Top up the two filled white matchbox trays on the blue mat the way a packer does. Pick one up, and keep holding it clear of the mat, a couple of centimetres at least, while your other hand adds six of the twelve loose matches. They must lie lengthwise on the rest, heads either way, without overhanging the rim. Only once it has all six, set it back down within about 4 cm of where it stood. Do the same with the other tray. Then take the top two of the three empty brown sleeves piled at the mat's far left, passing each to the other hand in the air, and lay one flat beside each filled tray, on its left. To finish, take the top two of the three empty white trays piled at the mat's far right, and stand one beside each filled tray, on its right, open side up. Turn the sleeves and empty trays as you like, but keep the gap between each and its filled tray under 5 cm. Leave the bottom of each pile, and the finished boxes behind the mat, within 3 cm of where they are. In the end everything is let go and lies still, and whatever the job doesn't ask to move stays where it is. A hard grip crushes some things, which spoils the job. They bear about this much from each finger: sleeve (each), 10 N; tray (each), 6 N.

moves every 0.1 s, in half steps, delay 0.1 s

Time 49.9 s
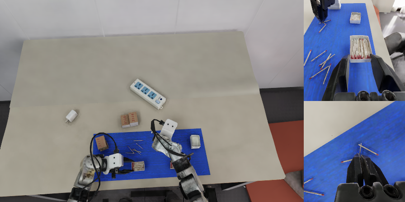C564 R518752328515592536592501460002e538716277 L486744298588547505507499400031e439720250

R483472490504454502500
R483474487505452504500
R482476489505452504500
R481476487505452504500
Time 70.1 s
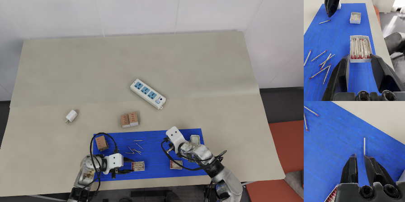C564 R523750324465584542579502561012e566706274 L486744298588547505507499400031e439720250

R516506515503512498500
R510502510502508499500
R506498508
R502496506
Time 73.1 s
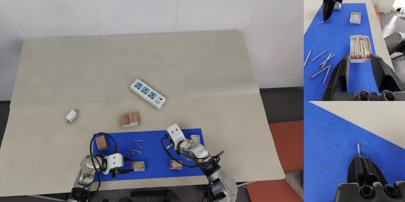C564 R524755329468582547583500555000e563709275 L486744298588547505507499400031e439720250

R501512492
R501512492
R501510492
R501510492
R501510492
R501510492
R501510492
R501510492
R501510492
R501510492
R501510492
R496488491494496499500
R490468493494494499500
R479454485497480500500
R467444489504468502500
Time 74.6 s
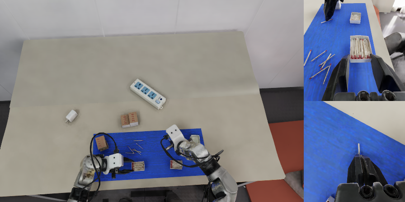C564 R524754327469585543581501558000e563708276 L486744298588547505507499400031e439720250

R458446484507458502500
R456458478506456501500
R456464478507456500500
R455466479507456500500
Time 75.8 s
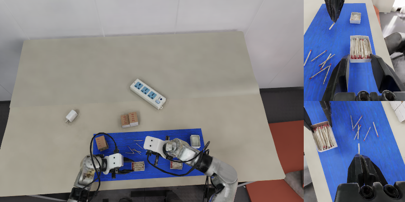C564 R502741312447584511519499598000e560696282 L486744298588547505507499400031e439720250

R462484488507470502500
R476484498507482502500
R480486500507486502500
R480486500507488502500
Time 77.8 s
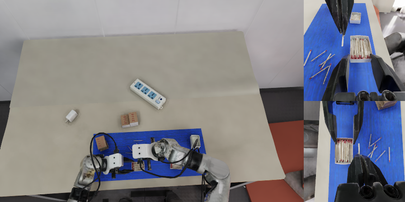C564 R491739306445583498489496599000e554694285 L486744298588547505507499400031e439720250

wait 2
R496506488
R493510480
R494512475
R495510476
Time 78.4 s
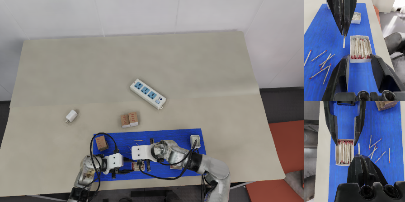C564 R491739305445583499489494599000e554694285 L486744298588547505507499400031e439720250

R496510481497502500500
R495512484
R497514482
R498512487
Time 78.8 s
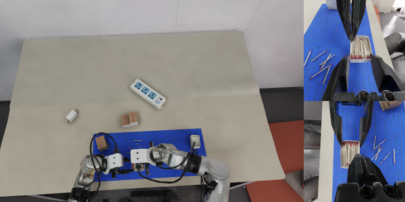C564 R490740303445583500490493599000e554696285 L486744298588547505507499400031e439720250

R499512488
R498516491
R500514490497502500508
R500510493497500500508
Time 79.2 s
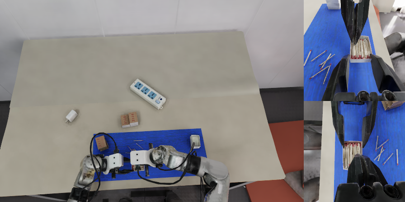C564 R490742302444583500490494599001e554697284 L486744298588547505507499400031e439720250

R501506494497500500506
R502506496
R501506494
R501506494
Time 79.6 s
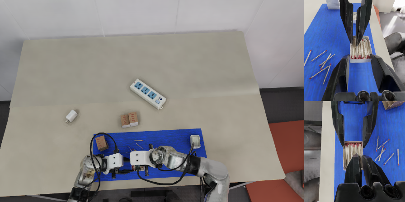C564 R490742301444583500491494599005e554697284 L486744298588547505507499400031e439720250

R501504494
R501504494
hold
hold
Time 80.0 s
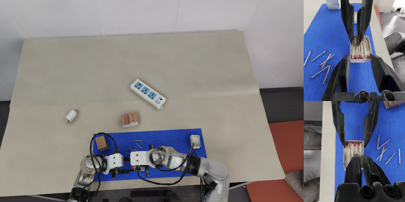C564 R490743301445583500491494599005e554697284 L486744298588547505507499400031e439720250

hold
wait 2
R516476501500502503500
R534454502499502506500
R558458505499504513540 L487504499500490500500
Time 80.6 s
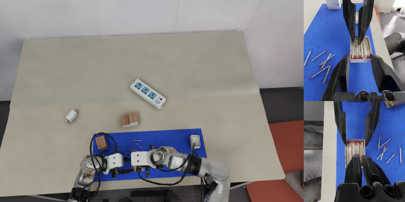C564 R491741301444583499491495599005e556697283 L486744298588547505507499400031e439720249

R568474502498504521540 L473506497499482498500
R574486500497504527528 L463506497500476500500
R547486503501500519510 L476498501502482499500
R545490507504500519500 L477500502503482498500
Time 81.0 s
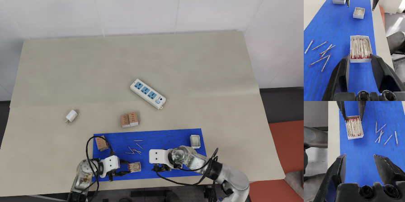C564 R504738301436577499497499600045e569696276 L482746297587548513516497401031e437720245

R555502507503502520500 L474506502502480499500e490492473
R579510509502506523500 L467512499502474499500e490492466
R553502511506502518500 L478506501502482499500
R553504511506502518500 L486508501503484498500
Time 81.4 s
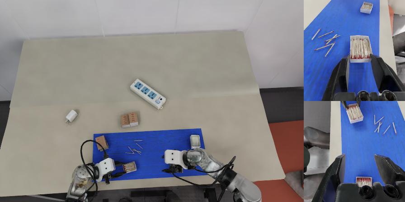C564 R514740300427568499499501600046e577697268 L477748296584549524528497404031e436719240

R560512511503504520500 L487512502503484498500
R577520510501506522500 L484518499502482499500
R558510512503504515500 L488514501502486499500
R550510510504504512500 L490512500501490502500
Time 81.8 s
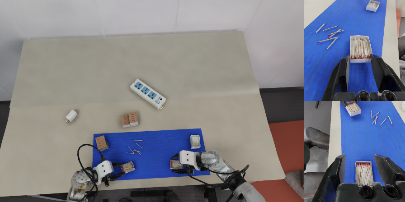C564 R524743301419559500501501600046e580700262 L475750296582547532537498407031e436720237

R545514507501504512500 L494510499501492502500
R543518508499506513500 L494510499498494501500
R536512508501504512500 L496508498
R529510506502504509500 L496506498500496500500
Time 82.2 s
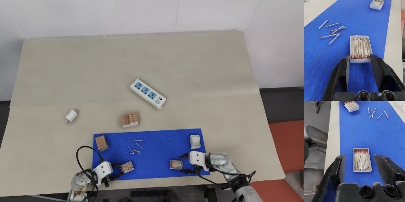C564 R531746301415553501502502600046e580703260 L475751297581547535541498409031e437720236

R525508504500504507500 L496508498
R522508503499504506500 L496508498
R520506503499502506500 L496506498
R521506502499502506500 L496506498500496503500
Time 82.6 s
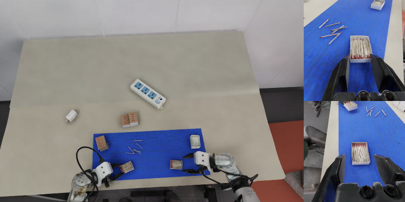C564 R534748302413549502503502600046e579706259 L474752297581546536542498409031e437720235

R516504501 L496506498
R511502502 L498508497
R506500501 L499510498500494500500
R504500499 L499508498500496500516
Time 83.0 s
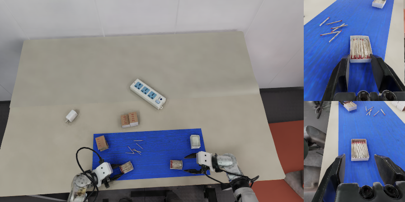C564 R536749302412547502503502600046e579707259 L474753297580547538544499410031e437721235

R504500499 L499506498500496500516
R503500500 L497502500498498501509
hold
R503500500
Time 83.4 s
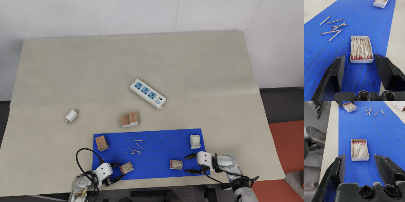C564 R536749302412547502503502600046e579707259 L474753297579547539545498411046e438721234

hold
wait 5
R494510502 L500478503498498504500
R485520503500502500500 L502456506498494507500
R484524505 L504442512489486515495
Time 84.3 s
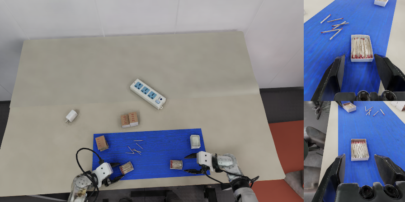C564 R536749302412547503504502600046e578707259 L473752297577550539546499411046e437720234

R484524502 L506442515483476520495
R490518500 L506464508486482515495
R492514499 L507470510485482513495
R493512500 L503474515486482515495
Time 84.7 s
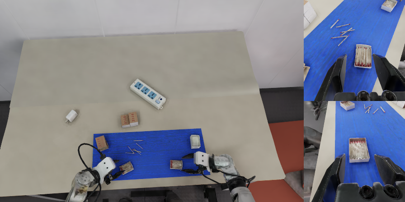C564 R534752303412546504506503600046e577710260 L474744299567561543555498417040e433715236

R492512499 L503470515485482516495
R494510499 L502486503487488509495
R494506499 L501490504489490508495
R494506499 L502490509492490509495
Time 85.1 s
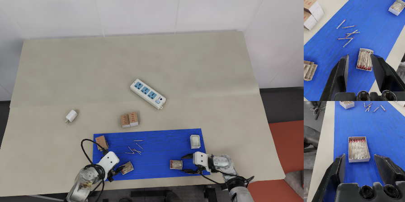C564 R533753303412547504506503600046e576710261 L474740301557569544562498422033e432713242

R493506498 L501488512492490509495
R493506498 L502494506489490508495
R494506499 L505496506487490509495
R494506499 L505496506489492508495
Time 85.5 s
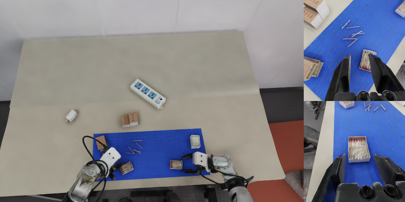C564 R533754303412547504506503600046e576711261 L474737304550574545567500426027e433713248

R494506499502498499495 L503502500491494504495
R496506498502498499495 L500506497494498502495
R496506498502498499495 L503502498497500500495e494490499
R496504498499498498495 L503498500500500500495e493488500
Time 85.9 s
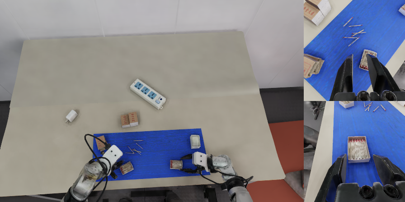C564 R533754303412546504506502600042e575711261 L474737304545578544570500428020e434713252

R497502500499500498495 L506498501500502497495
R497502500499500498495 L506500501499500496495
R499502498500500500495 L501500502499500498495
R502502499500500500495 L498502501498500501495
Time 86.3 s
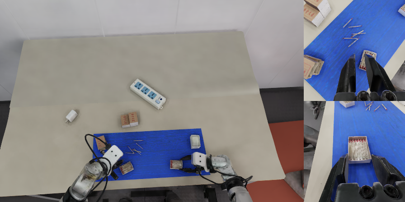C564 R532755303412547504505502600035e575711261 L475737304546577544569500428013e433712252

R500500500500500500495
hold
hold
hold
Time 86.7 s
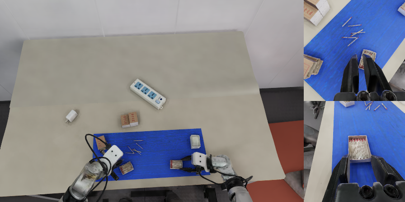C564 R532755303412547504505502600032e575711261 L475737304546578543569499428008e433712252

hold
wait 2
R489480498500494500495
R480458497500490500509
R466456495500488500500
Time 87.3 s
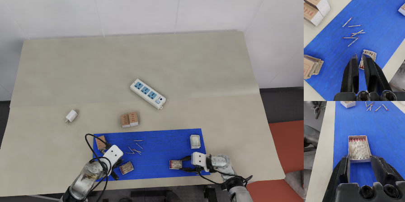C564 R531753303412547502503502600032e576710261 L475737304546578543569499428008e433711252

R461466494498490501500
R460478497500492503500
R472484499500494500500
R477486499
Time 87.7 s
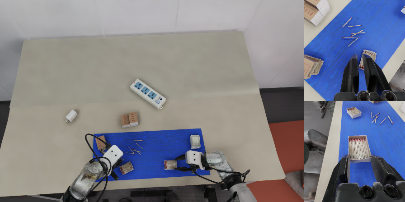C564 R525748302412547496497502600032e577707262 L475737304546578543569499428008e433711252

R479488498500496500500
R483490500
R486492501500496500500
R484492499
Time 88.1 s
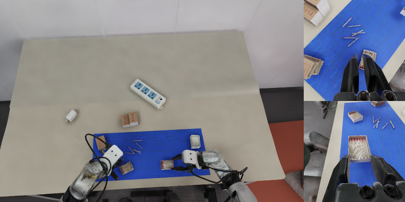C564 R522746301412547494495503600032e577706263 L475737304546578543569499428008e433711252

R483490500501496502500
R487492499
R494494502
R497498502
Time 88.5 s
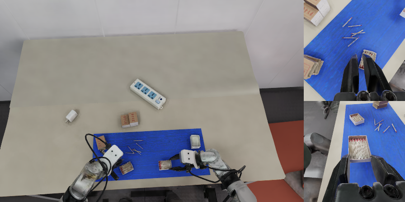C564 R520745301412547492493503600032e576706264 L475737304546578543569499428008e433711252

R497498502
R498498504
R500498503
R500498503
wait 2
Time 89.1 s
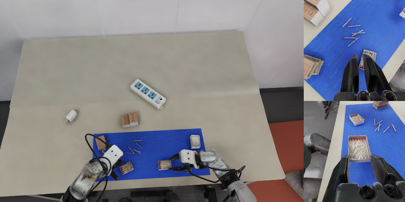C564 R520745301412547492493503600032e576706264 L475737304546578543569499428008e433711252

hold
L503508508500516500505
L505516516500532503505
L503524525499544506500
L509530523499546506500
L507534520498548507500
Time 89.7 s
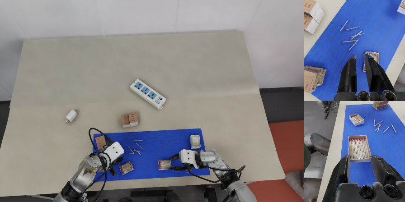C564 R520745301412547492493503600032e576706264 L476739307552578534555500416012e432706255

L504534519498548507500
L503532520498548507500
L503536518496548508500
L498526511498530507500
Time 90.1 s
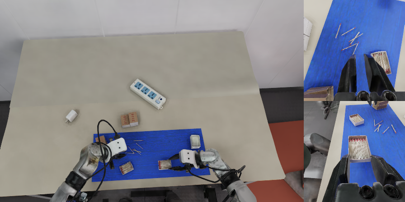C564 R520745301412547493493502600032e576706264 L477743311558580517529500404012e434704261

L496524508498528507500
L499518508499528506500
L501516514501528504500
L500512507501520504500
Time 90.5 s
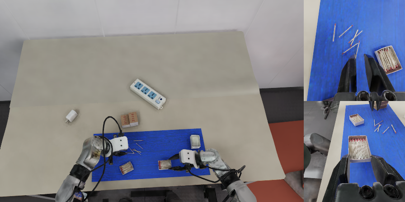C564 R520745301412547493493502600032e576706264 L478747313558581506511499401012e438705267

L496512505501518504500
L501512504500520503500
L503512508500524503500
L502512509501524504500
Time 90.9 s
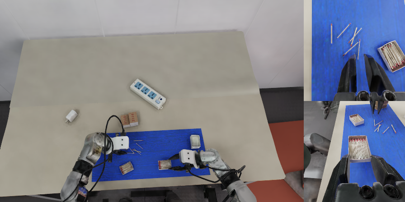C564 R520745301412547493493502600032e576706264 L478750314557582498499498400012e441706270

L499510506501516504500
L498506501501508502500
L500500500
L503498500
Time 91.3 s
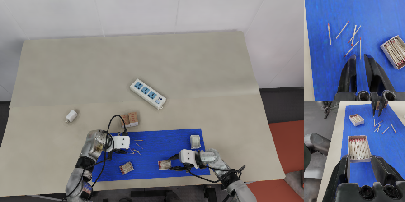C564 R520745301412547493493502600032e576706264 L477751314555583494491498400012e444706272

L503498500
L503498500
hold
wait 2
L507506500
